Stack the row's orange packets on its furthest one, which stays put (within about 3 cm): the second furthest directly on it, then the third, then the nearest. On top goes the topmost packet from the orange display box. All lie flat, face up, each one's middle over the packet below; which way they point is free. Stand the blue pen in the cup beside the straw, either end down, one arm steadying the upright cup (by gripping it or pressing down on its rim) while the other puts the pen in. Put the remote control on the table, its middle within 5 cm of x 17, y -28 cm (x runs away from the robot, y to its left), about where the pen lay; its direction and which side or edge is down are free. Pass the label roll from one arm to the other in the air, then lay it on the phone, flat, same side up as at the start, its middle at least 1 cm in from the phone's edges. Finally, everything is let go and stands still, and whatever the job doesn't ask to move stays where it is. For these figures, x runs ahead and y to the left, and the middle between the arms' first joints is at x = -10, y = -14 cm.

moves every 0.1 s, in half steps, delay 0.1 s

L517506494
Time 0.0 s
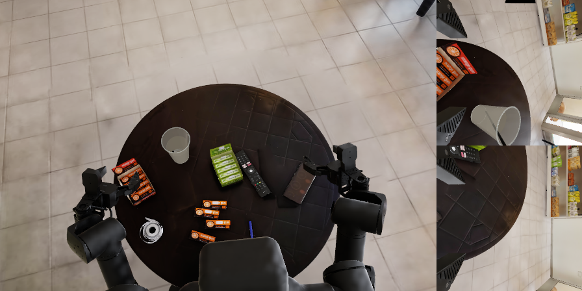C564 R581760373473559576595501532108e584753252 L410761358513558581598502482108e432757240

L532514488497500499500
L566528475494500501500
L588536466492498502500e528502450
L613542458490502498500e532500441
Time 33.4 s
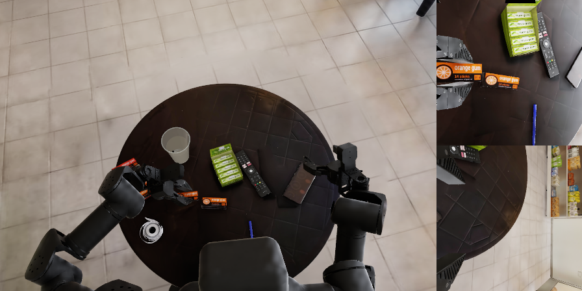C564 R581760373473559576595501532108e584753252 L470784338549587503506500400033e390723267

L555494494502516499490
L521498501
L507496501
L498496501
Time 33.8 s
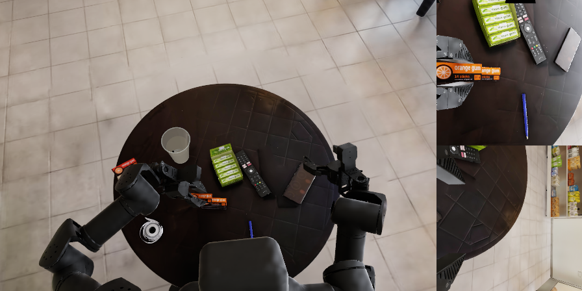C564 R581760373473559576595501532108e584753252 L480783336550587498496500400033e395725273

L498498501
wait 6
L515502499
L532506497
L553512493
L563516490
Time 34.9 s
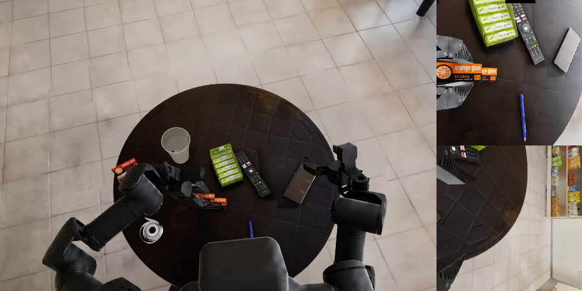C564 R581760373473559576595501532108e584753252 L483784336550587498496500400033e397727274

L547518491
L527518495
L509520500
L504522498
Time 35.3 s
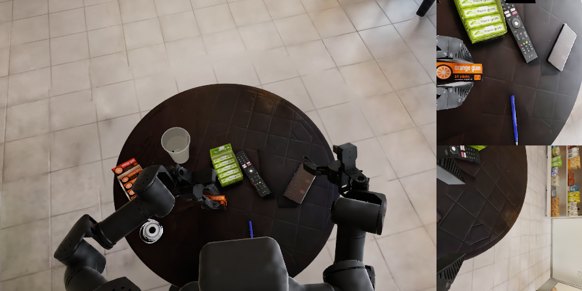C564 R581760373473559576595501532108e584753252 L491787335550587499496501400033e402730277

L499516498498500501519
L499508498497500499519
L502504499500500500517
L502502499500500500507
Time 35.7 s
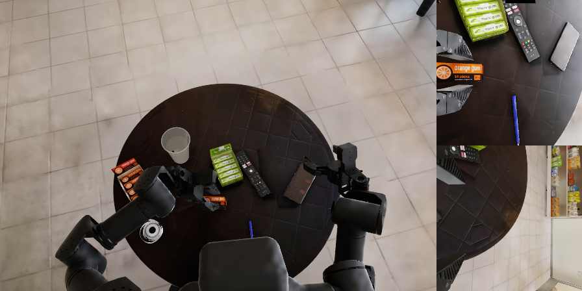C564 R581760373473559576595501532108e584753252 L491789335550587498496500400047e402730277

hold
hold
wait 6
R493502495501492497500 L498482501
R488504490500484496500 L498464501
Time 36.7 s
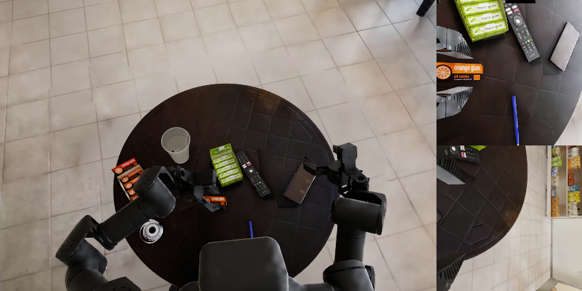C564 R581760373473559576594501533108e585752251 L492789335550587498496500400051e402730276

R479510477501472493494 L482456514502490495506
R474514471502460490494 L468458525506480490506
R469522462500454487490 L441480544510464484514
R471522461501452484492 L427494551513454478511
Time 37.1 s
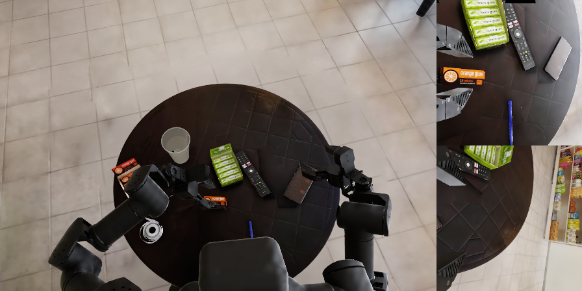C564 R574761369458559569583495555104e593749247 L487781339555584506507503400057e398729272

R466522459501450484489e570462478 L413506554513448478518
R468522460502450486492e564460489 L415504553512450476513
R466522459502448486490 L413506554510450477519
R466522459499448485493 L408510556510448477513e512534418
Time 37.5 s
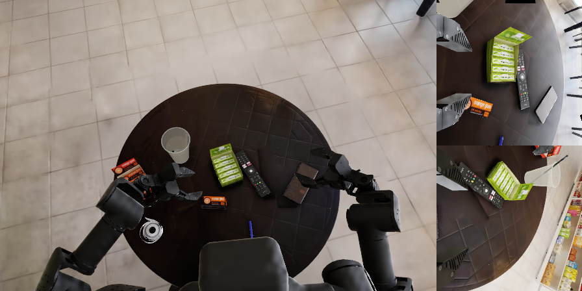C564 R566764361441562551556485582092e606742243 L472781351561571535542508410075e393733255

R465520462501448484490 L410508553512448476519e528542423
R464520465502448486492 L410508553512448476513
R464518465503448487489 L414508551510452477517
R465516466503448487492 L421508547510454479512
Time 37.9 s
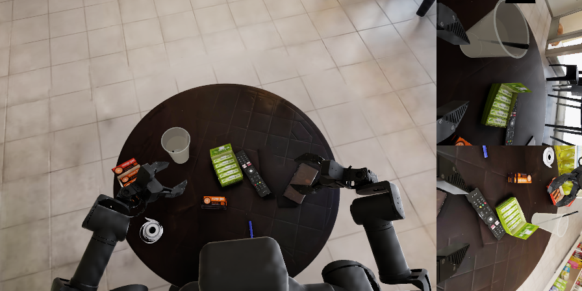C564 R558767352433569527518480596082e614736248 L454782363554555563573506432095e398740241

R465518466502448486490 L440506533506466486511
R463516467503448485493 L461504520503478489507
R460516466504448487491 L478500514504490494500
R460518466504448487494 L493500504
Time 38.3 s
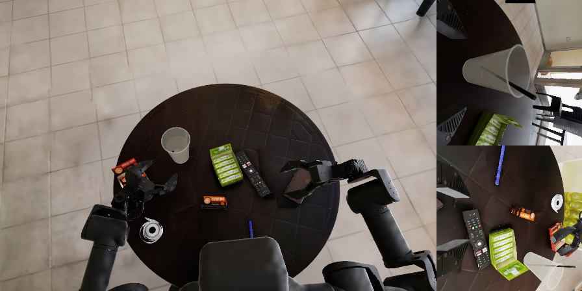C564 R550771344434575502478479595071e619731259 L444783369544547576586500450108e404745236

R463520467503448485492e505474567
R461518468503448485494e501472572
R465518466503448485491
R461520468504448487494
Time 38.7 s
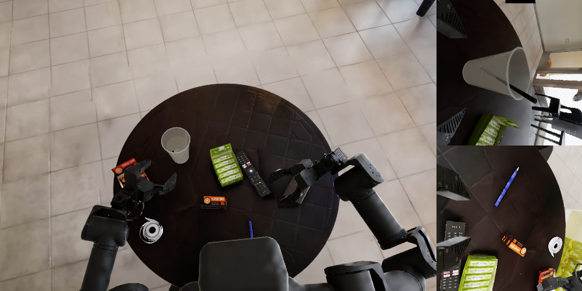C564 R542775336446582480442481579063e618727272 L443783370544547577587500450108e404746236

R458518470503448489491e466496569
R457518468503448489494e464490570
R462520470503446485492
R458520470504446487494
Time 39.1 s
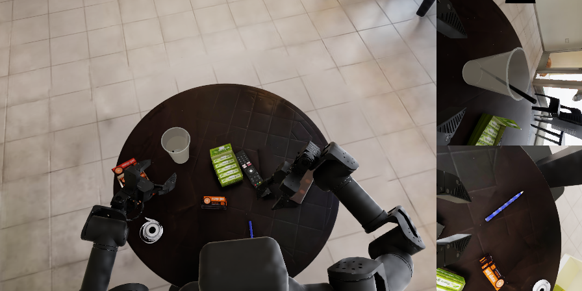C564 R535780328465587464415487551055e611727285 L443783370544547577587500450108e404746236

R455518469503448489492e461468576
R464520469503446485494e458456580
R466518473504450487492
R467516474505454488494
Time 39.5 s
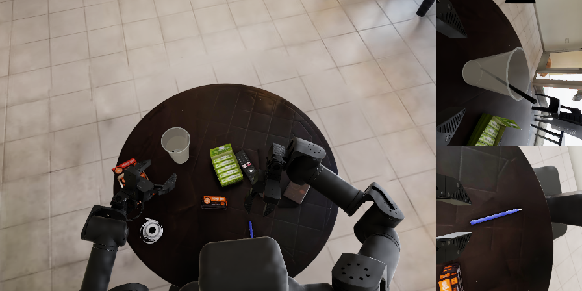C564 R527784321489590457401494515047e601723299 L443783370544547577587500450108e404746236

R477512482503468492495
R486508489501478493500e468474534
R494504496502490495500e486482521
hold
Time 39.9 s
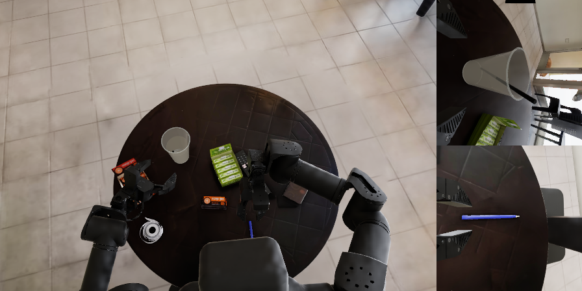C564 R522787317503590457400500494042e593719307 L443783370544547577587500450108e404746236

hold
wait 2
R503514496500500500495
R504528494500500500495
R509544486498500501491
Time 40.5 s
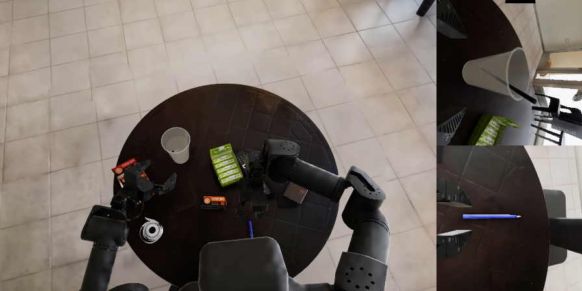C564 R522788318503591459400500493039e593718307 L443783370544547577587500450108e404746236

R509554482498498501493e500492504
R508546485497500499494e497482513
R513530500
R508524503
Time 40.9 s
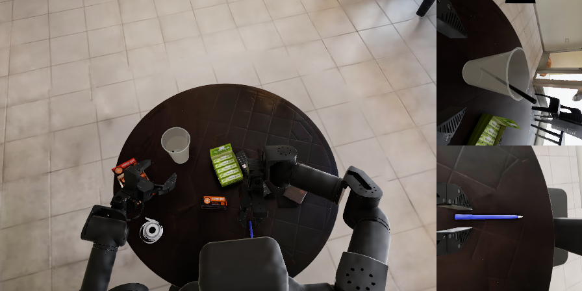C564 R523797315503590457400499493032e592718308 L443783370544547577587500450108e404746236

R502522499
R499514498500498500469e494488510
R501506497500498500469e497486511
R504498503501500497479
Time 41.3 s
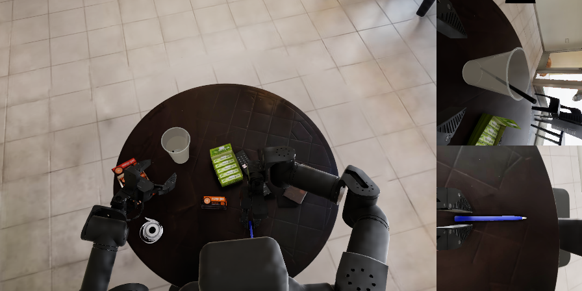C564 R523801315503591458400500492015e591717309 L443783370544547577587500450108e404746236

R500500500500500500493
R499500498500500500493
R500500500500500500493
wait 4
R500484500 L507510514
R500466500 L516518528
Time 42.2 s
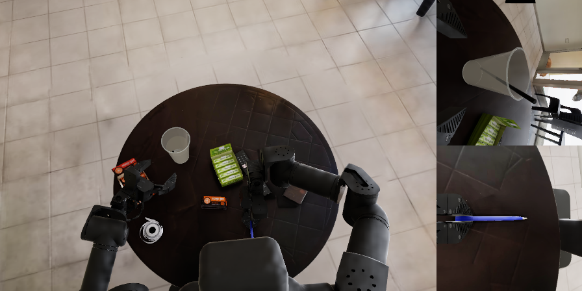C564 R524800315503591458400500492008e592716309 L443783370544547577587500450108e405746237

R489442513505496506493 L526530543
R477426525513490511493e513450520 L531536552
R458412542523482519493e505440527 L530534550
R450408555531474525493 L526528545
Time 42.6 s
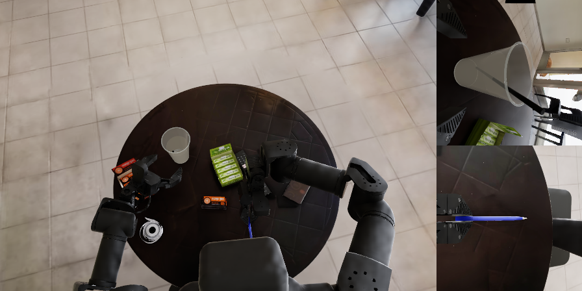C564 R520788318500593463401495487008e594710312 L448789379544547577587500450108e410748245

R442406559532472527493 L522526543
R439406561532474527493 L524526542
R435404558532474528493 L523524536
R437404557532474528493 L521522532
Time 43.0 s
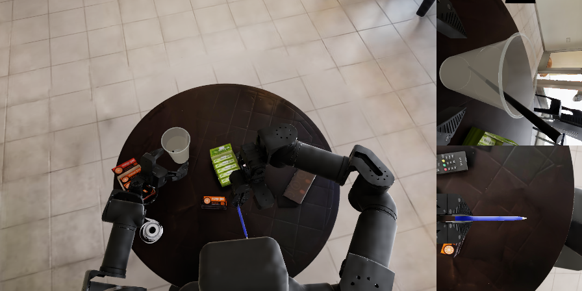C564 R509770329487598484408482465008e592701316 L453794387544546577587500450108e415750253

R434408561532472528493 L511514517498500501460
R432412564532472528493 L503506505498500501460
R427418569532474528493 L499502503501500502464
R426422570532474528493 L500500500501500502480
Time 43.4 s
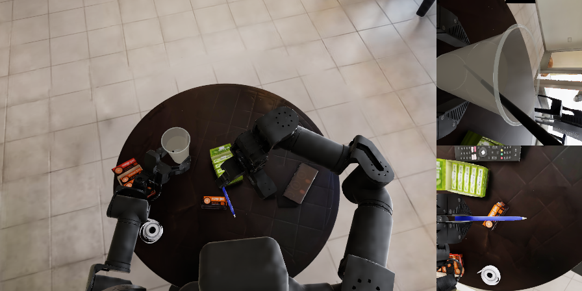C564 R495752342468595502422475442008e587696319 L455796390544547577587499450085e417750257

R421430570531474529493 L500502500500500500485
R418436573530476527493 L498502501500500500485
R414446573527478527493 L498502501500500500485
R410450571525476527493e444494509
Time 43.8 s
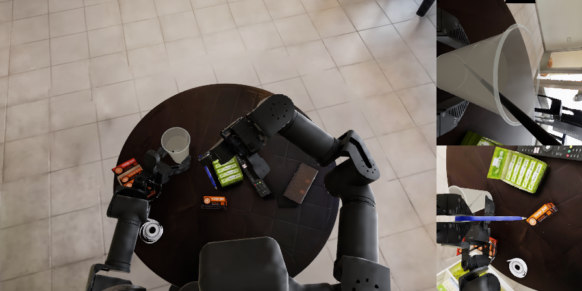C564 R479739358449585516440479423008e576694322 L455795390544547577587500450083e417750257

R408458570523476527493e463476508
R411460584529476526493
R401464587532474527493
R401474587532472524493e461468507
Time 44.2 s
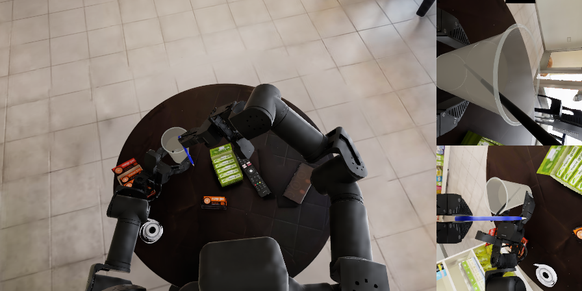C564 R462731373432570520457483411008e568692323 L455795390544547577587500450083e417750257

R416486577528478519493
R431494571523482515493
R449498549514488511493
R465500533510494506493
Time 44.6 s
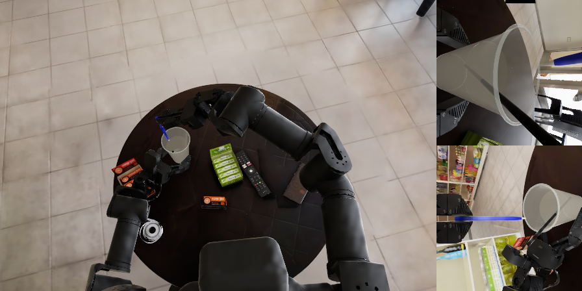C564 R445727388419555519474495404008e559688324 L455795390544547577587500450083e417750257

R483496515505496504493
R496500505
hold
hold
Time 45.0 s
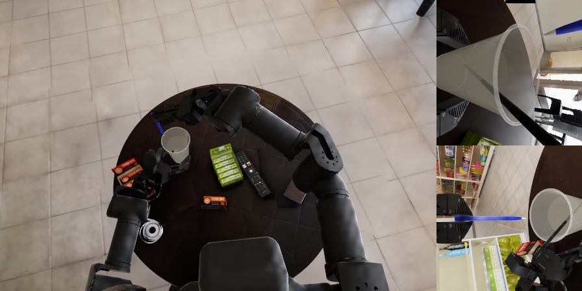C564 R442727391417553519476497403008e555688324 L455796390544547577587500450083e417750257

hold
R504514503
R509530504
R517564503
R521586501
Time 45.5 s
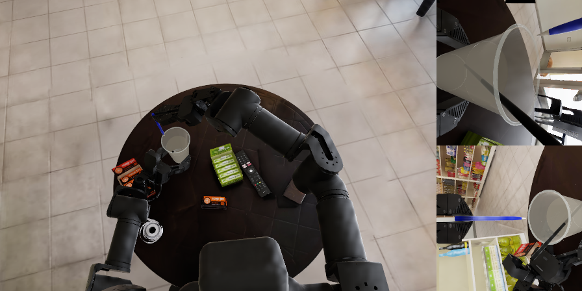C564 R442730391417552519477498403008e555690323 L455796390544547577587500450083e417750257

R518596495
R514596493
R514596493
R515596494
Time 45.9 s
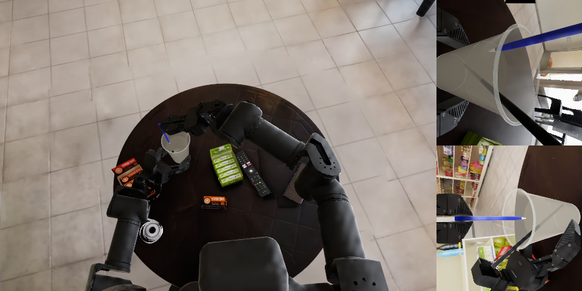C564 R445747391417552519477498403008e557699322 L455796390544547577587500450083e417750257

R513578495
R511560495
R504542495e498508496
R504536495e497506499
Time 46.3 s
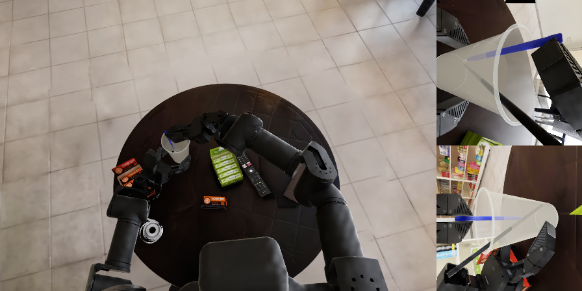C564 R447761390417552519476498403008e558705320 L455796390544547577587500450083e417750257

R506530499
R502526499
R500522496499500498514
R500512496499500498513
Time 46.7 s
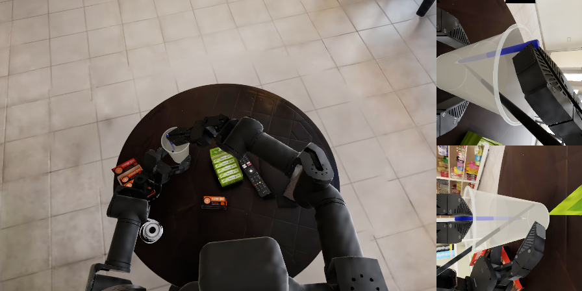C564 R448766390417553519476498403009e557706320 L455796390544547577587500450083e417750257

R501502497500500500510
hold
R502504499
R502504499
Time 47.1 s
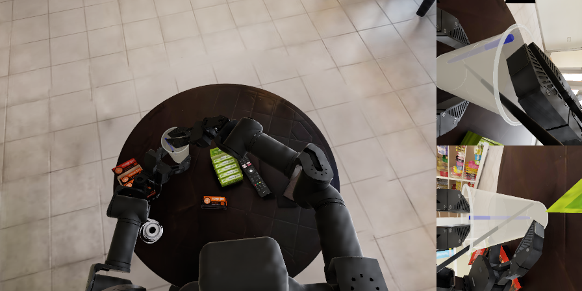C564 R447766390417553519477498403019e557706319 L455796390544547577587500450083e417750257

R502504499
hold
hold
hold
